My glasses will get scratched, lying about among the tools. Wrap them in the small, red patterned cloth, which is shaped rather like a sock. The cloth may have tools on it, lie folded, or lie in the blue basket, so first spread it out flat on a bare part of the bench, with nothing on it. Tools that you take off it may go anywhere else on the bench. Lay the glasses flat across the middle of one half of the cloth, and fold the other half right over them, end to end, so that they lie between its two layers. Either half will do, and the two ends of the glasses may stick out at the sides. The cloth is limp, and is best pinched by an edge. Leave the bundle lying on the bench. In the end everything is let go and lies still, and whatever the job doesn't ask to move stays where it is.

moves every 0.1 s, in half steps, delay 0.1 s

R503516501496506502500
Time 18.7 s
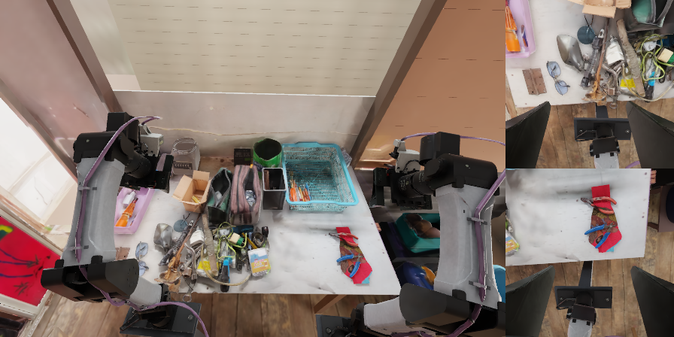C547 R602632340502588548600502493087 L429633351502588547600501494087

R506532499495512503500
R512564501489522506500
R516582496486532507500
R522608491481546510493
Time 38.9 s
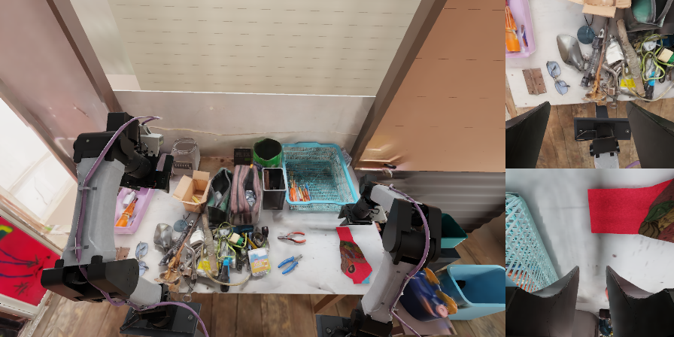C547 R605706368502600509500509400028 L429633351502588547600501494087

R538508503497490504500
R518510500496492505500
R506510499497494506500
R499510498497496506500
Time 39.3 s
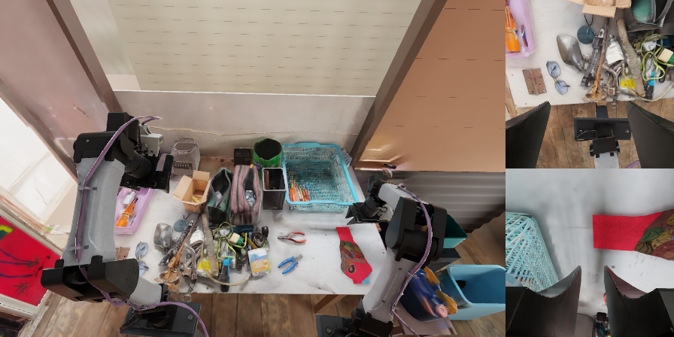C547 R610706369502600509503509400026 L429633351502588547600501494087

R496510497497496506500
R497510499498498505500
R497510499
R498510496
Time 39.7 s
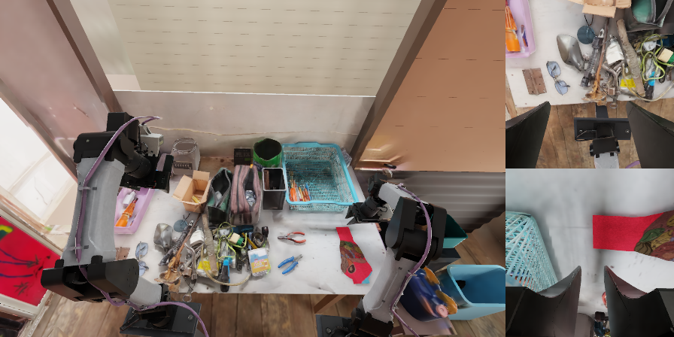C547 R610707368500600509504509400026 L429633351502588547600501494087

R499506498
hold
hold
hold
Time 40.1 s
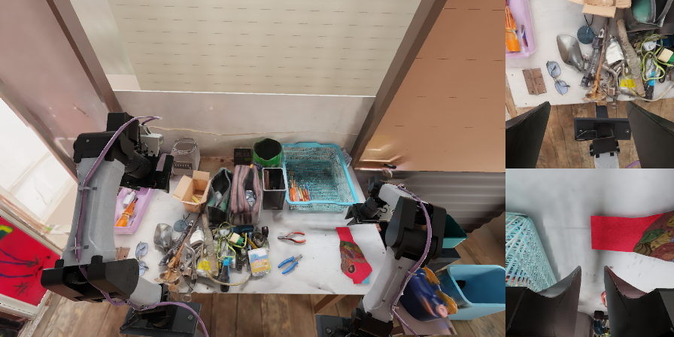C547 R610707368499600508504508400026 L429633351502588547600501494087

R500514500
R499528503
R498552501
R497568499
R493566488494500501500
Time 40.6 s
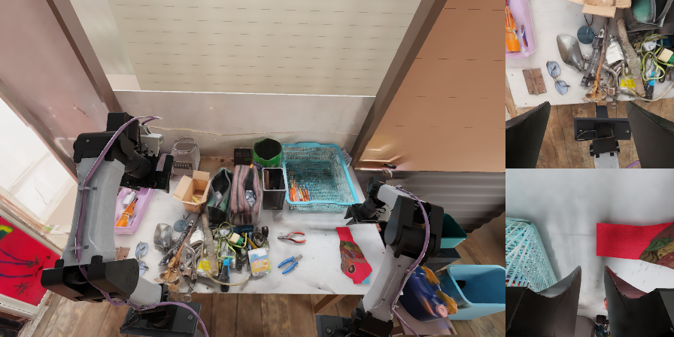C547 R611712371500599511504511401026 L429633351502588547600501494087

R490558481492500502500
R491536482494500501500
R492522484
R493514486
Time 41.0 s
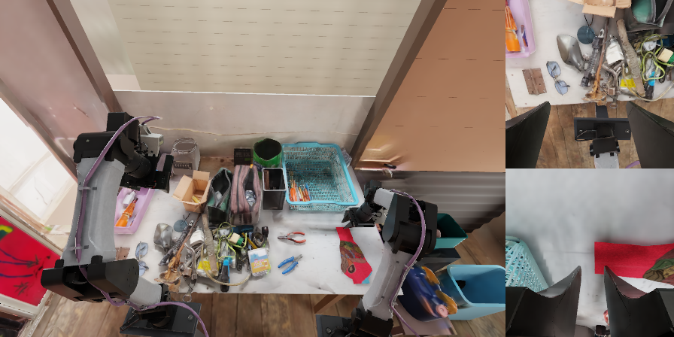C547 R610718370499600509504509400026 L429633351502588547600501494087

R493514486
R493514486
R493514486
R493512488
R498506492
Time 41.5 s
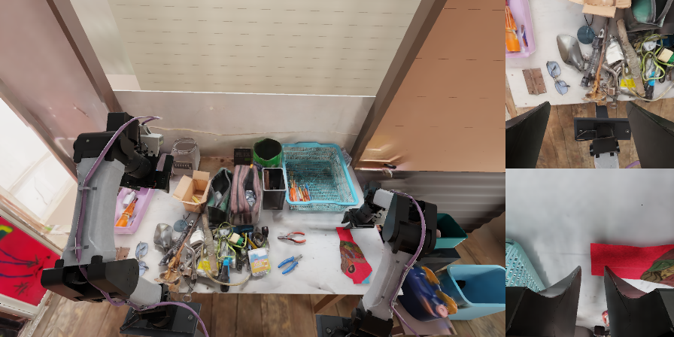C547 R610719369499600507504507400026 L429633351502588547600501494087

R500502496
R500500500
hold
hold
R501500502500500500474
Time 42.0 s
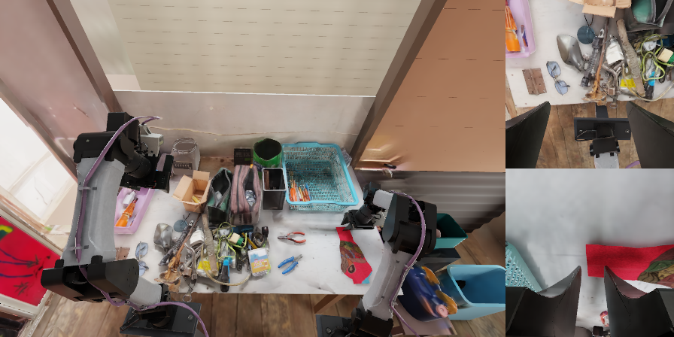C547 R610720368499600507504507400026 L429633351502588547600501494087

R501500502500500500474
R501500502500500500490
R501500502500500500492
R501500502500500500492
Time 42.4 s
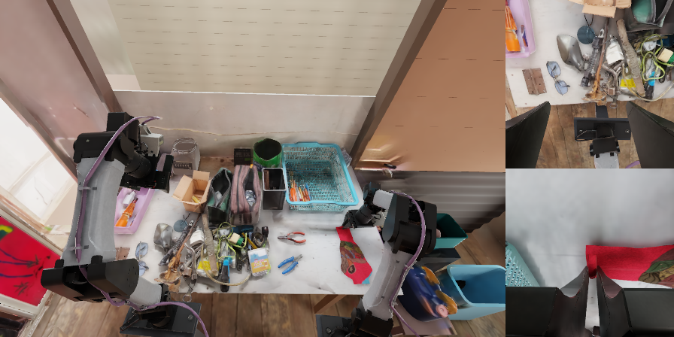C547 R610720368498600507504507400008 L429633351502588547600501494087

R501498502502500499492
hold
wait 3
R491496500
R479494500
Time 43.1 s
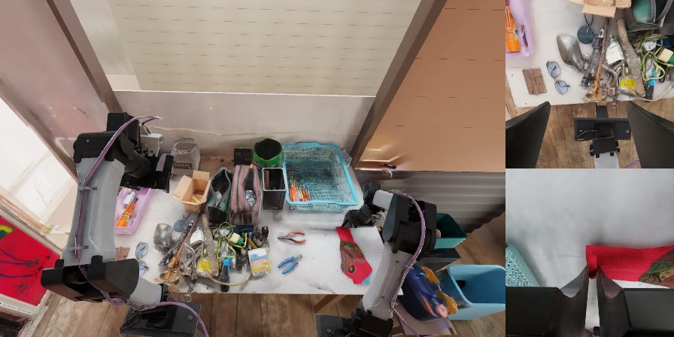C547 R610720369499600507504507400008 L429633351502588547600501494087

R456490498
R435484501
R417482501
R411482502
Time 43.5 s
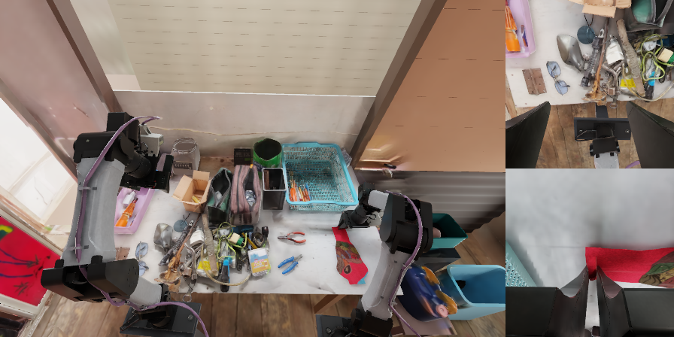C547 R601721368498600506505506400008 L429633351502588547600501494087

R415482502
R420482502
R438482503
R454482504
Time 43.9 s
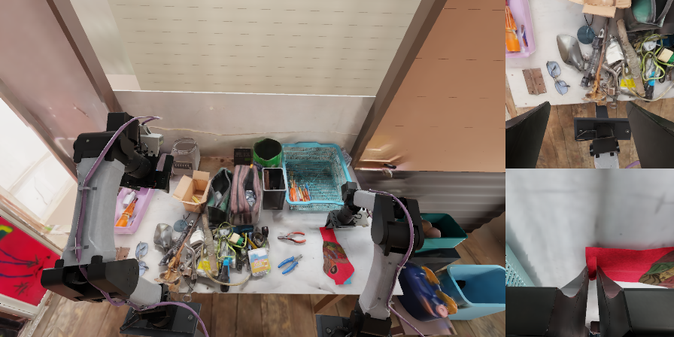C547 R588721367499600505506505400008 L429633351502588547600501494087

R475482504504504498492
R488482504
R493482504
R496482505
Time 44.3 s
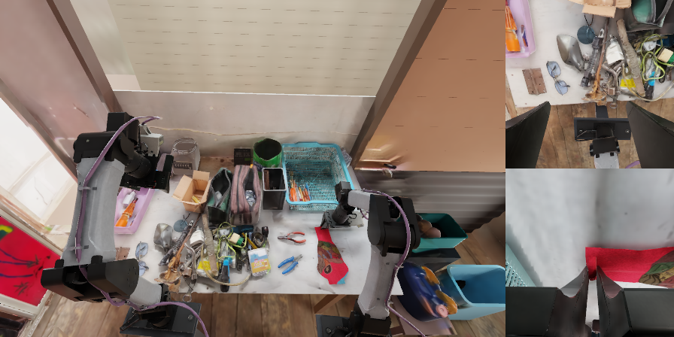C547 R585721368499600505504505400008 L429633351502588547600501494087

R496482505
R496482505
R497482504
R498484501
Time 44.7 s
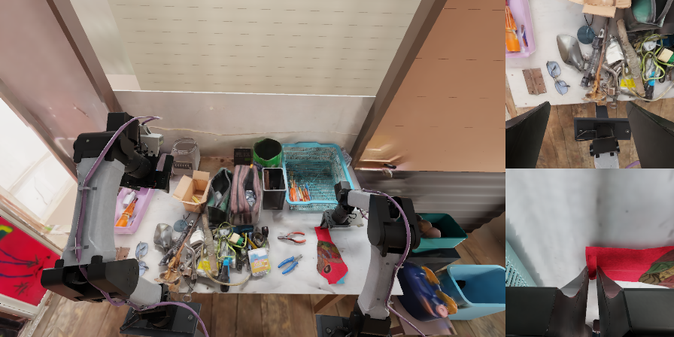C547 R585720368499600506504506400008 L429633351502588547600501494087

R500492500
hold
hold
hold
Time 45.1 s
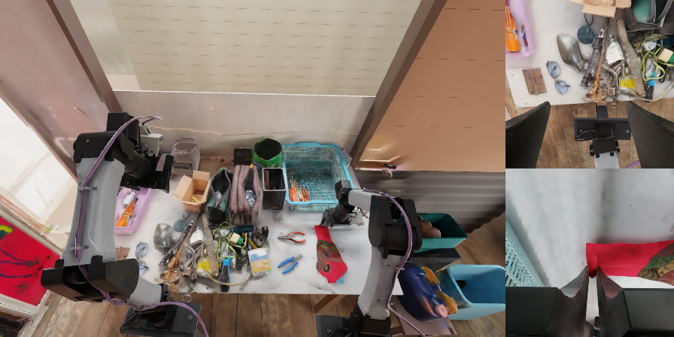C547 R585718369500600508504508400008 L429633351502588547600501494087

hold
hold
hold
hold
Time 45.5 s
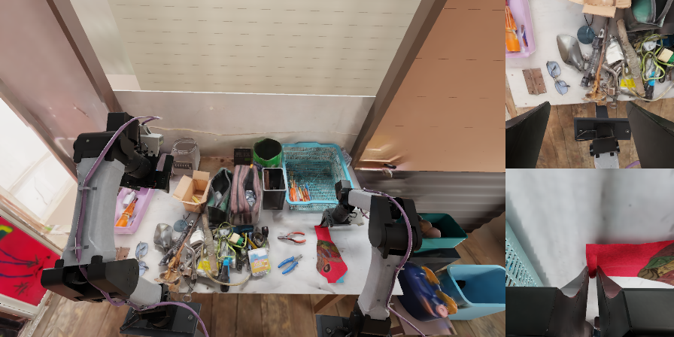C547 R585718369500600508504508400008 L429633351502588547600501494087

R499500498500500500518 L492516497500498500500
R499500498500500500518 L486530494501496502500
R500488504503500501514 L469562485501490502488
R501474511507500501500 L456582476504486503488
R507444517511500499500 L441608466505482504481
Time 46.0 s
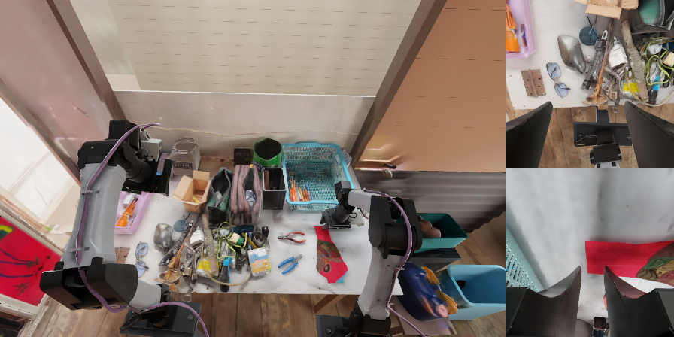C547 R585718368500600508504508400025 L425642351499588548600502499076

R515418519512500498500 L437626461505482504487
R533400507499500498500 L432638457503480505480
R554390503488500499500 L432642457502480504487
R562400506486500499500 L435644458504482503481
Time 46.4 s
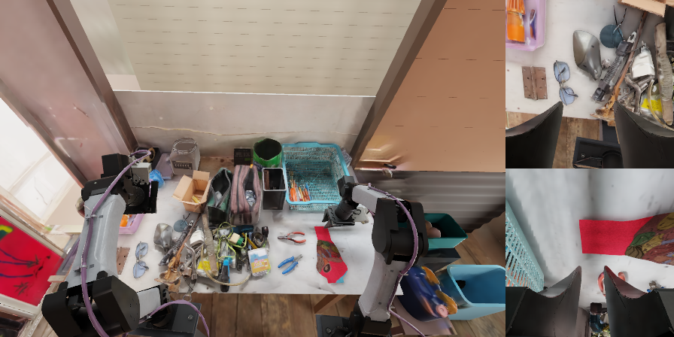C547 R587705364499600500504500400025 L413665346489585551599505513051

R561416508490500498500 L437644458504482503487
R546444510494498497500 L443636460503484501482
R535468506495496498500 L448628462503486501489
R525490509 L458610468500490500487
